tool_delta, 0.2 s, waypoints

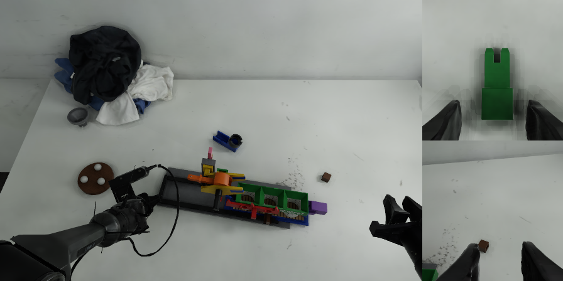R 348 514 217, 11 42 90, 99 -1 -11, 26. L -211 753 307, -24 86 44, 88 1 47, 43. Camera 774, 0 82 57, 100 0 0

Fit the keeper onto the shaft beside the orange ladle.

R500500500500500500499 L501501506500500500501
